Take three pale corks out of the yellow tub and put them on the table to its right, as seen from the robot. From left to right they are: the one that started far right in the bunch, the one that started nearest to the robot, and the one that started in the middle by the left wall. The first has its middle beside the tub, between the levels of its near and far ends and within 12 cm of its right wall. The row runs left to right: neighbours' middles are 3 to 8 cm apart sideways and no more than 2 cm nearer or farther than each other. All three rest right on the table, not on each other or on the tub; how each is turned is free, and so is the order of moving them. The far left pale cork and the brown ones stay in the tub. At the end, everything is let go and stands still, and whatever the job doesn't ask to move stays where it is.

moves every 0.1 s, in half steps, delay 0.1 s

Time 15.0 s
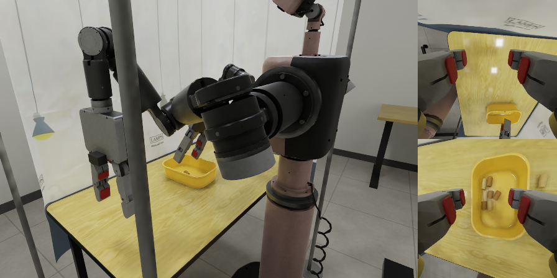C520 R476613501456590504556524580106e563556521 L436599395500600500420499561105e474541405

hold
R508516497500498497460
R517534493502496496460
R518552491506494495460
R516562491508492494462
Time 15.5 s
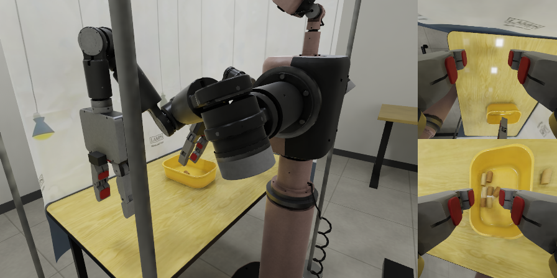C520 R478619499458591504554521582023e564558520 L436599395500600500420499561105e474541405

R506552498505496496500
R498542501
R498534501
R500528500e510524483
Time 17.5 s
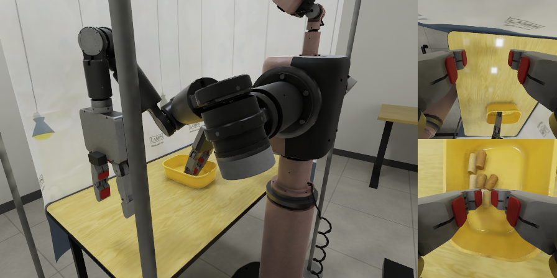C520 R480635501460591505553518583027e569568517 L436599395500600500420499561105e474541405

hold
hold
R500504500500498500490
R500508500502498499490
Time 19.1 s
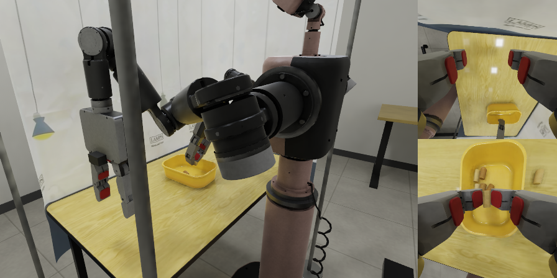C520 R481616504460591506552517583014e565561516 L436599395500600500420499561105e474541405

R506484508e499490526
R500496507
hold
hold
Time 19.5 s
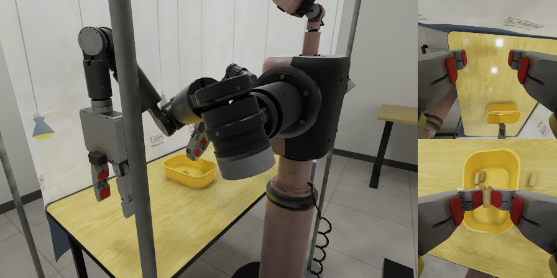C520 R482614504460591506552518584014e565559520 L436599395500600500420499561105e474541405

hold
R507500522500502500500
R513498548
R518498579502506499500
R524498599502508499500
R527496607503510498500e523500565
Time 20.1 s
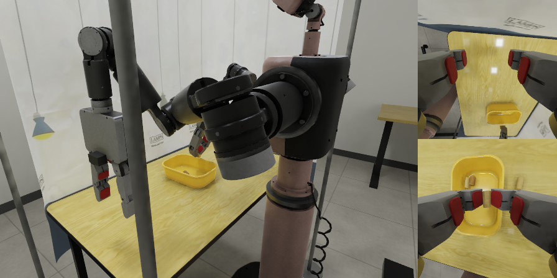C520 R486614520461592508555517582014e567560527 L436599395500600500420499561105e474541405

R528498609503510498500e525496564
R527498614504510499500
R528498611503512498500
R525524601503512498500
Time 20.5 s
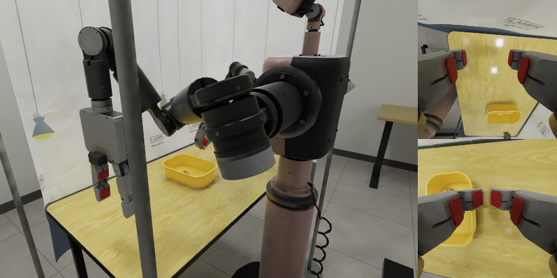C520 R492614544463592513562514578014e573561538 L436599395500600500420499561105e474541405

R522552591503510498500
R518576554503506498500
R508586521503506498500
R506570505
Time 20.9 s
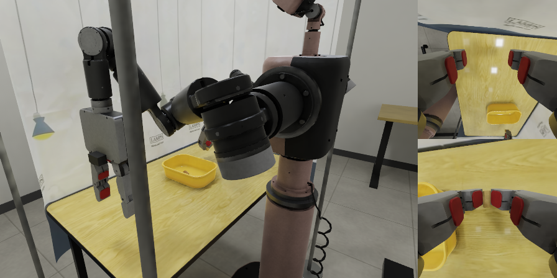C520 R495628556465592517566511574014e579566543 L436599395500600500420499561105e474541405

R504550499
R500530500
R503518500
R501508502
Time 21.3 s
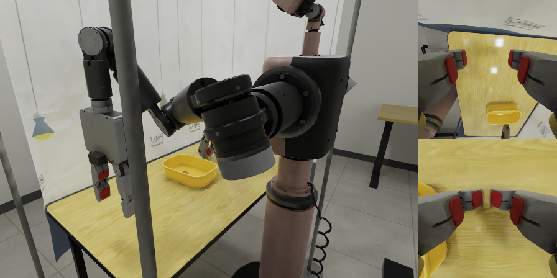C520 R495636556466592517567511574014e582570542 L436599395500600500420499561105e474541405

hold
hold
hold
hold
R500476500500500500540
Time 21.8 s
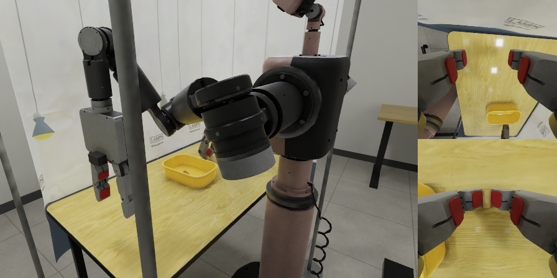C520 R495636556466592517567511574014e582569542 L436599395500600500420499561105e474541405

R500454500500500500540
R498424497497498502540
R498400497496496505540
R480404470496496508533
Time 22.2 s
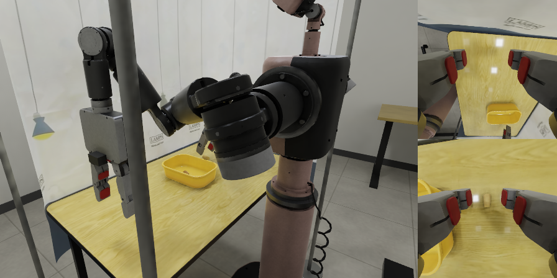C520 R496621557465592516566512574091e578564542 L436599395500600500420499561105e474541405

R466416438492494509516
R459454411490492510500
R451490397491494512500
R452504391492492509500
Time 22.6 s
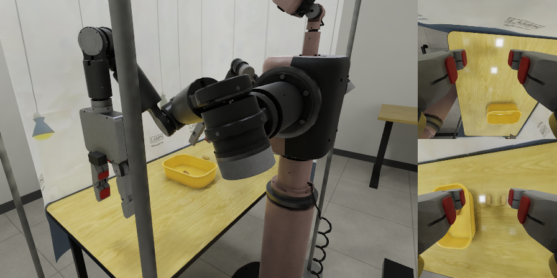C520 R487610539457590508561522576106e572560538 L436599395500600500420499561105e474541405

R454506390490492510500
R454508394490494510500
R457508398493494508500
R464506415495494506500
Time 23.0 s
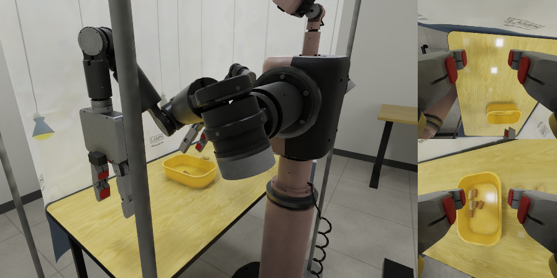C520 R477611516451587500555531577106e569562530 L436599395500600500420499561105e474541405

R471504430495496504500e491496482
R480502453e491490492
R490502473
R495502486
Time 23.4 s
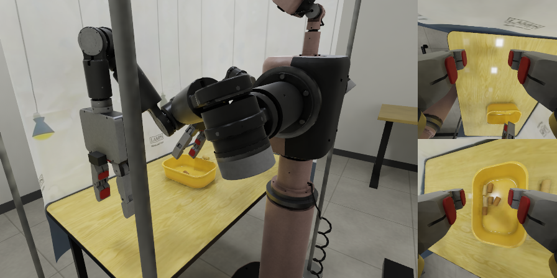C520 R472612505449586498554534577106e567561525 L436599395500600500420499561105e474541405

hold
hold
hold
R480502480498500504500
R460504460498500507500
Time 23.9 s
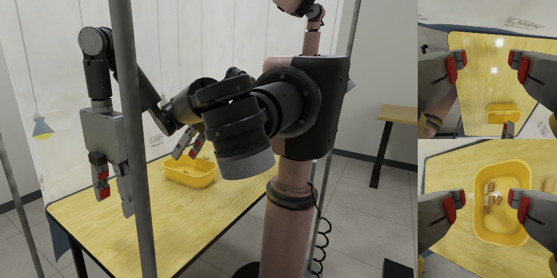C520 R470612502448585497553535577106e566561523 L436599395500600500420499561105e474541405

R447512442498500507500
R436518430496502508500
R453526443496502505500
R471534461
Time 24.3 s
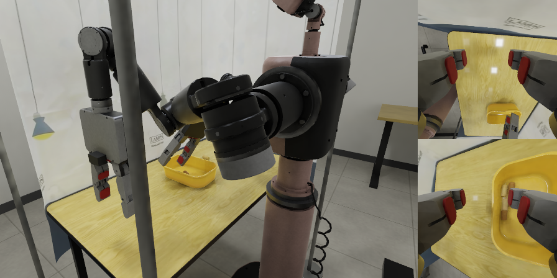C520 R458615489443582495551540576106e564560517 L436599395500600500420499561105e474541405

R483530477
R493526490
R498522497
R502516499
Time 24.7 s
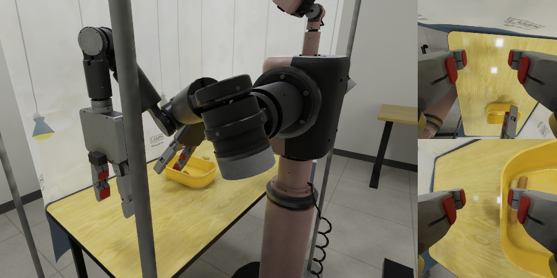C520 R456621486444582495552540576106e564560514 L436599395500600500420499561105e474541405

R500512500
R500510500
R501508502
R502508503
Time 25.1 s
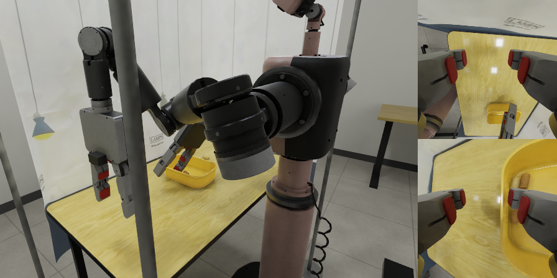C520 R456623486444582495552540576106e565562514 L436599395500600500420499561105e474541405

R504506505
R506504508
R507502510
R507502510
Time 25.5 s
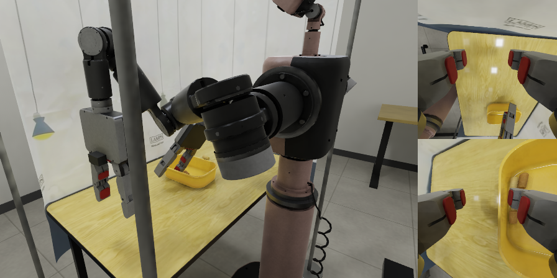C520 R457624487443582495552540575106e566563515 L436599395500600500420499561105e474541405

R507502510
R506500511
R504488505
R500478500e497496492
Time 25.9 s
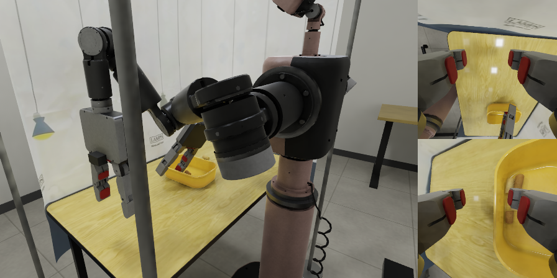C520 R458624490444582496552540576106e566563516 L436599395500600500420499561105e474541405

R502470509
R507466517
R515472541502500503500
R522480561504502502500
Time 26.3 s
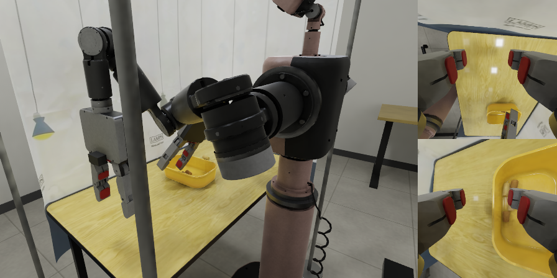C520 R460617494442582496551540576106e566563518 L436599395500600500420499561105e474541405

R524486559
R521488552503500500500
R513492538
R507496522
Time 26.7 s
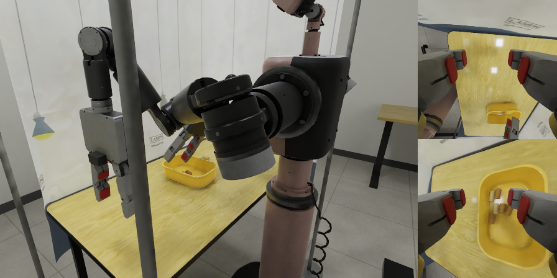C520 R464615505443582498552538576106e569565523 L436599395500600500420499561105e474541405

R503498510
hold
hold
hold
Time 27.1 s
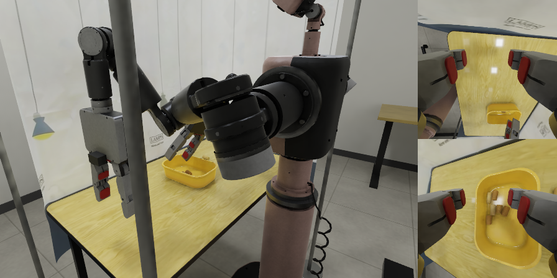C520 R464614506443582498552538576106e570566524 L436599395500600500420499561105e474541405

R498514501504502502460
R494530502508504504460
R493536500510504503460
R494536502510504503463
R496536501506502501500
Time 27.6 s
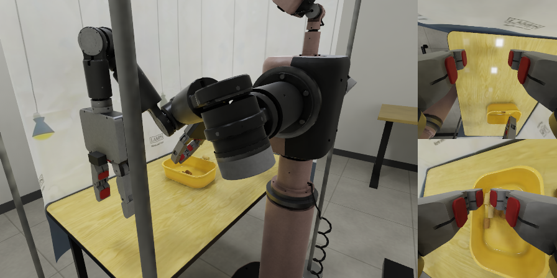C520 R463621507440580505553535577022e571569522 L436599395500600500420499561105e474541405

R494536499503500500505e511522477
R496530501e513524473
R501528494
R500522497
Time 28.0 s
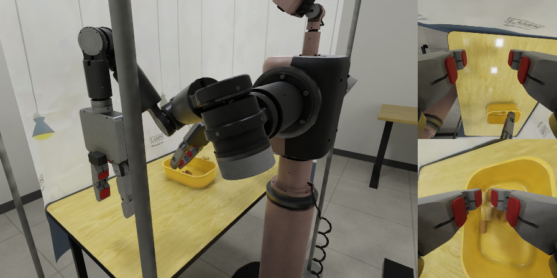C520 R462628507440580506553534578025e573573519 L436599395500600500420499561105e474541405

R502520499
R506510495
R511502494e509512481
R511500492e508514477
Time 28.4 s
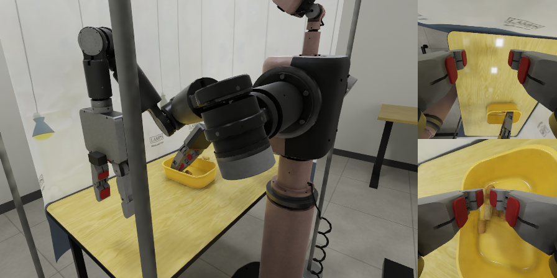C520 R463630507440580507553533578024e575575518 L436599395500600500420499561105e474541405

R513500488
R513500488
R513500490
R506502495499500498500
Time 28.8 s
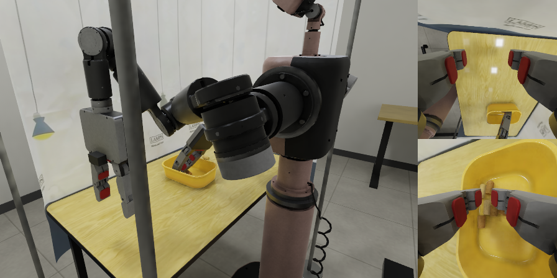C520 R466630504440580506553534578027e576577516 L436599395500600500420499561105e474541405

R500504500498500497500
R497508502495498494500
R494512505494496492500
R494512505494496492500
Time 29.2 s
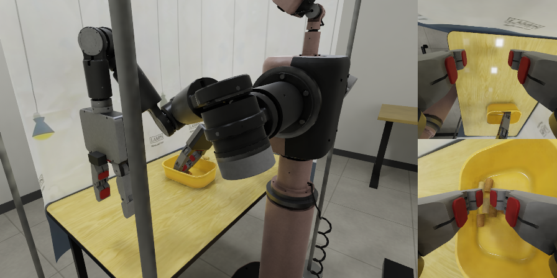C520 R465632505443582503553534577027e575575516 L436599395500600500420499561105e474541405

R495512506493496490500
R496510505495498494500
R497506502496500495500
R498504501
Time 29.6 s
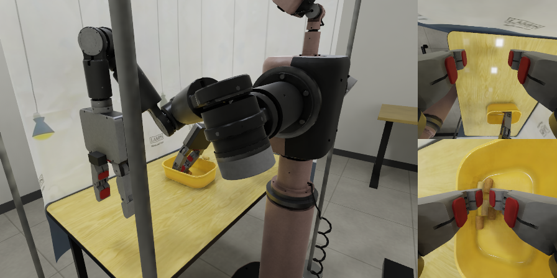C520 R464634505448585498554534577025e572571518 L436599395500600500420499561105e474541405

hold
hold
hold
hold
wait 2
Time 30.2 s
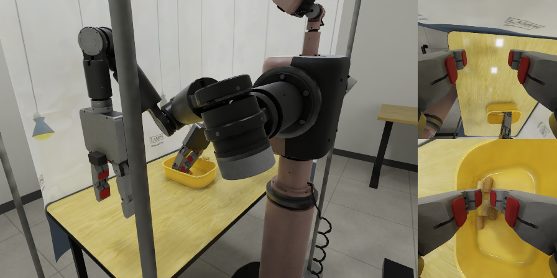C520 R464634505448586498554534577025e571571518 L436599395500600500420499561105e474541405

hold
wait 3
R500504500501500502489
R500508500501500502489
R502508499
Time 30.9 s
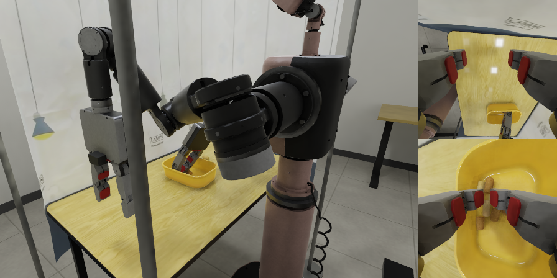C520 R464634505447585499553534578010e572571518 L436599395500600500420499561105e474541405

R502508499
R500506500e498494511
R500504500499500498505e497494512
R501494502
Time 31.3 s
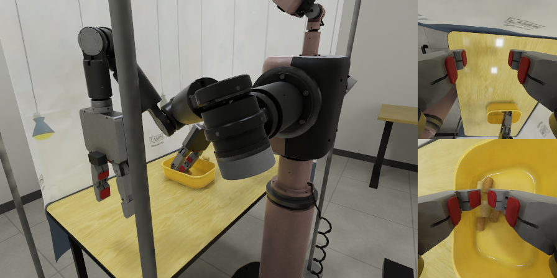C520 R464635505447585498553535577014e572571519 L436599395500600500420499561105e474541405

R501484502
R500468500
R500454500
R505434506
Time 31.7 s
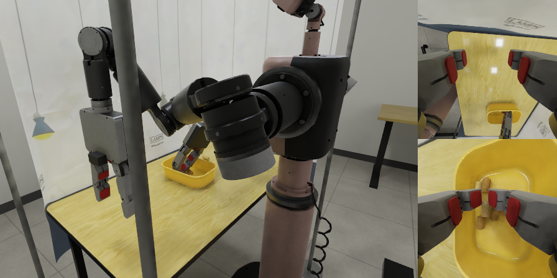C520 R465630506449586499554534577014e570568521 L436599395500600500420499561105e474541405

R509422516
R516436528e493474538
R522454536e503484548
R519472533
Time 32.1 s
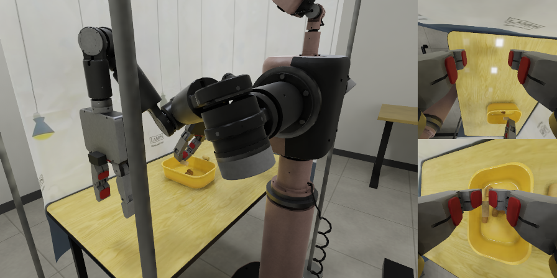C520 R469616511449586498554534577014e568564524 L436599395500600500420499561105e474541405

R513484520
R506494508
hold
hold
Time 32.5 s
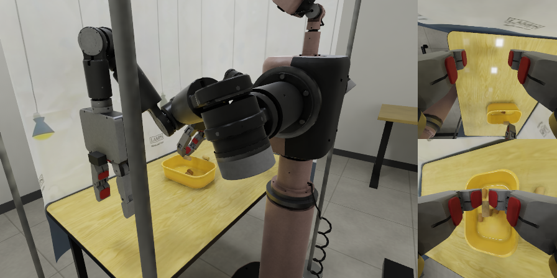C520 R470614513448586498554534577014e569563528 L436599395500600500420499561105e474541405

hold
R511500524502500499500
R522498546503502498500
R533498572505504496500
R542498591508506494500
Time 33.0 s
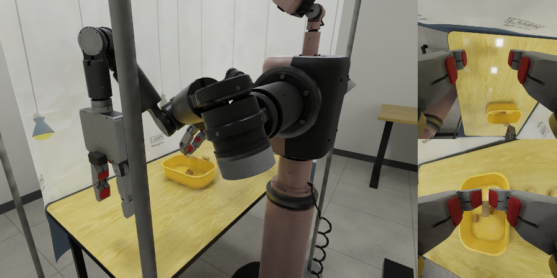C520 R475614523450587501555531577014e571563532 L436599395500600500420499561105e474541405

R548496602510508493500
R548496602510508493500
R548496602511508492500
R548496602513508490500
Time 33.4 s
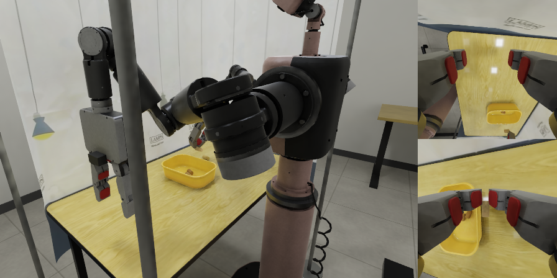C520 R486614545456589510561522576014e575562540 L436599395500600500420499561105e474541405

R548496602511510492500
R548498602510510490500
R545524594510508490500e529496539
R540548585510506493500
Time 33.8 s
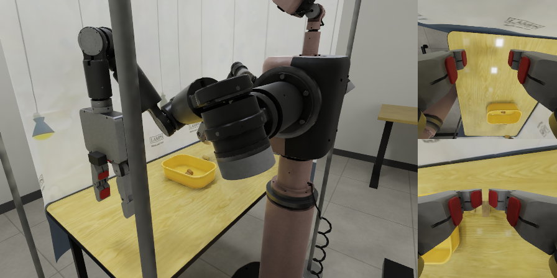C520 R495615566463590521568511573014e579561547 L436599395500600500420499561105e474541405

R526572553508506494500
R513586520506506495500
R506570505
R504550499
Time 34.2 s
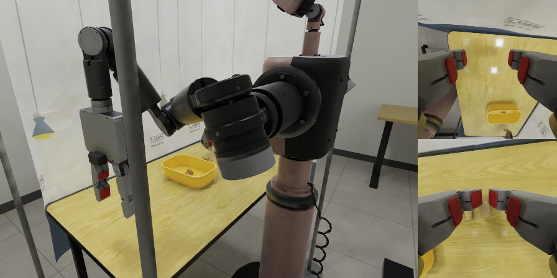C520 R499631573467591525570505572014e585566549 L436599395500600500420499561105e474541405

R503532500
R502518499
R500508500
hold
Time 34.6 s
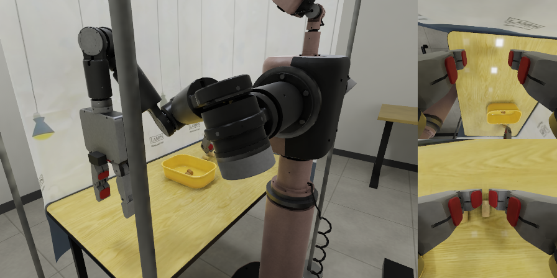C520 R499635573466591526570506571014e586569548 L436599395500600500420499561105e474541405

hold
hold
hold
R500478500499500498540
R500454500499500498540
